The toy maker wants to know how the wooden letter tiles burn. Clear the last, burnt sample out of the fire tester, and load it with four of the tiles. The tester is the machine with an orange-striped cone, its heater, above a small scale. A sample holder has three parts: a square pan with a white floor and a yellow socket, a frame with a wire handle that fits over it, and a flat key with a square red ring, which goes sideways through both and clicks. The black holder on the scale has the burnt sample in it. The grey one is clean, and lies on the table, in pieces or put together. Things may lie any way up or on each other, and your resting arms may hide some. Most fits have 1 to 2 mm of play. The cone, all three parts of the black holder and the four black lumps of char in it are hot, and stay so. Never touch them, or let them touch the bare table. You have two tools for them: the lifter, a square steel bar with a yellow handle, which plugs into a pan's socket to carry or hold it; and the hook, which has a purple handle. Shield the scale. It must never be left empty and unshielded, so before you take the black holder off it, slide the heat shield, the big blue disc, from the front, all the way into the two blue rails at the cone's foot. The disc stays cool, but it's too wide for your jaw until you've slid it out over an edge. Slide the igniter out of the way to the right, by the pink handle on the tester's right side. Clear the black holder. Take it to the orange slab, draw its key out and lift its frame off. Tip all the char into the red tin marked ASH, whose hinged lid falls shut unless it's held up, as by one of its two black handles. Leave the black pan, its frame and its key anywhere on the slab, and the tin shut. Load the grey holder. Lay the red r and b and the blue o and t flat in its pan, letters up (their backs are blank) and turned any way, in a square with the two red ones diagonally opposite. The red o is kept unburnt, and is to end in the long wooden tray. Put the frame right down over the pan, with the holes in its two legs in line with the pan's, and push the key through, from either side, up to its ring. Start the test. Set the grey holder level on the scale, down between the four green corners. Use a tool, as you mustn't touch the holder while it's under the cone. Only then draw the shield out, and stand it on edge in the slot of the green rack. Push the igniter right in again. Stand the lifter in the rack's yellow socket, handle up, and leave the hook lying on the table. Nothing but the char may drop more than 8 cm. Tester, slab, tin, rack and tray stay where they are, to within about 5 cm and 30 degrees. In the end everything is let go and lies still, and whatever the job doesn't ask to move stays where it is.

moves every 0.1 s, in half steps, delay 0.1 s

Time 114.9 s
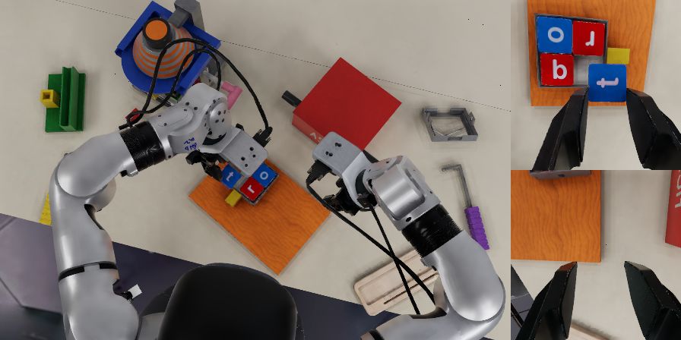C576 R527711290464593507565519573039e558655252 L486713299516593467440483422029e445661286

L507512504
L504506505e506492501
L503502506e505490503
L502500504
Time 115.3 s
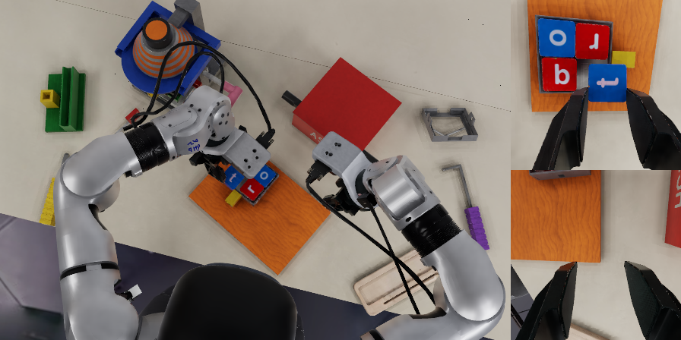C576 R527711290464593507565519573039e558655252 L487715299516593467439483422029e446662286

L502500504
L505498503
L504498505
L502498504
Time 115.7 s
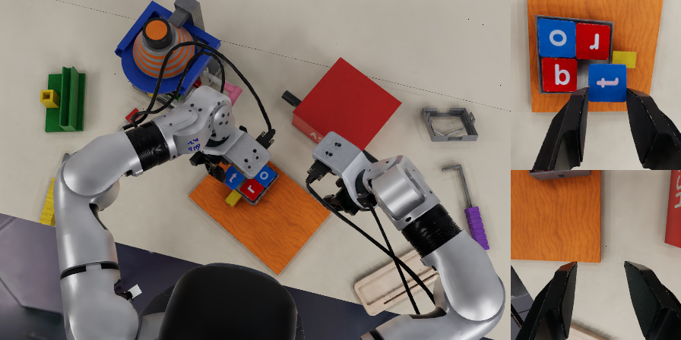C576 R527711290464593507565519573039e558655252 L488715299516593467439483422029e446661286

hold
hold
hold
L501506503504500505490
L502512504507500511490
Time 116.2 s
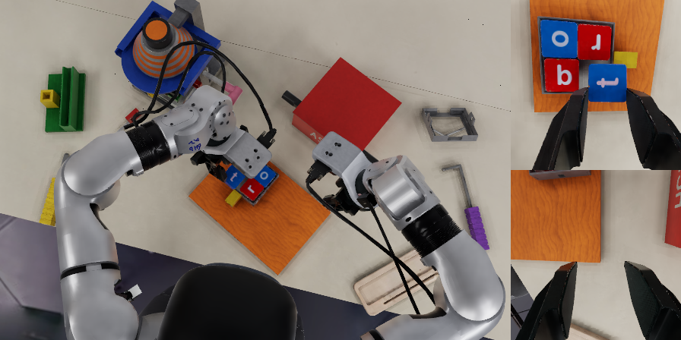C576 R527711290464593507565519573039e558655252 L488715299516593468439484422029e447661287

L500516504506500510490
L497518505505498508490
L495514504
L496510500
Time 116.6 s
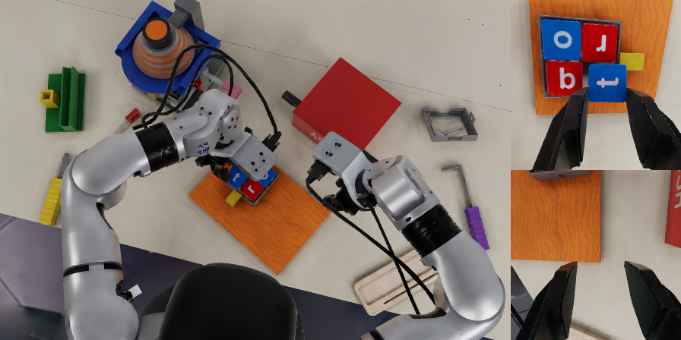C576 R527711290464593507565519573039e558655252 L489717300512595470439483422029e449661287

L496506500
L496504500
L500504500
L507504500
L511504502
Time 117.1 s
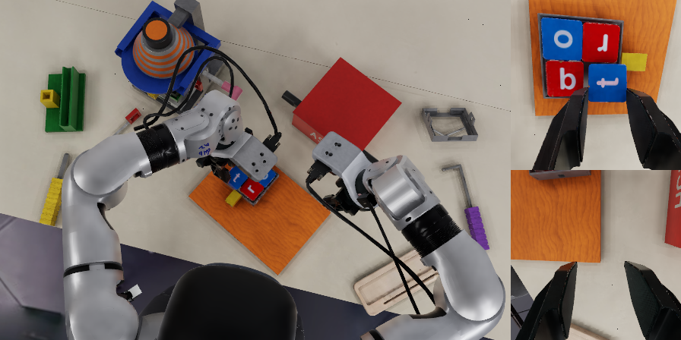C576 R527711290464593507565519573039e558655252 L489718300512595470440483422029e449662287

L511502504
L511502504
L511500504
L507500504
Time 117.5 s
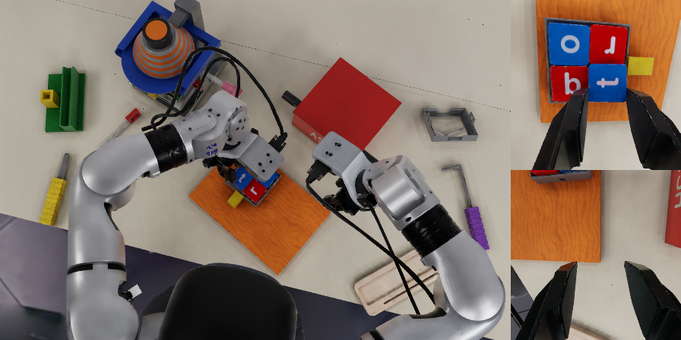C576 R527711290464593507565519573039e558655252 L491719300512595470440483422029e452663287

L502498504
hold
hold
L500498500500502500514
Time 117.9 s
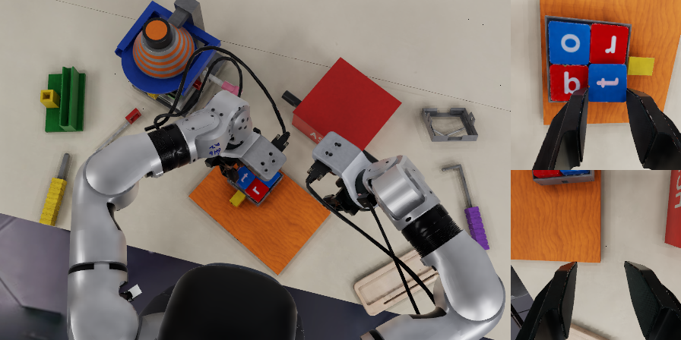C576 R527711290464593507565519573039e558655252 L492719300512595470441483421029e453663287

L499498502500502500510
L499498502500502500506
hold
hold
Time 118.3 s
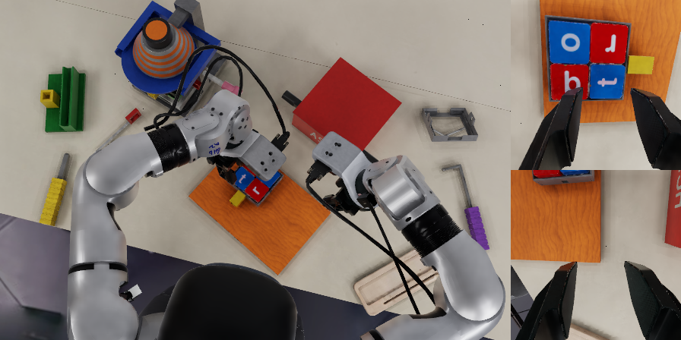C576 R527711290464593507565519573039e558655252 L492719300512595470440483422039e453662287

hold
L500484500
L501470503
L501458503
L499456502e496464502
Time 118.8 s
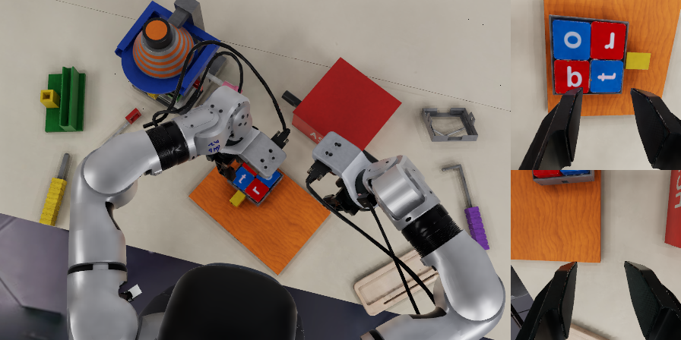C576 R527711290464593507565519573039e558655252 L492715301511595472440484422039e452661287

L498472499e497472501
L500490493
L501504491
L500502496
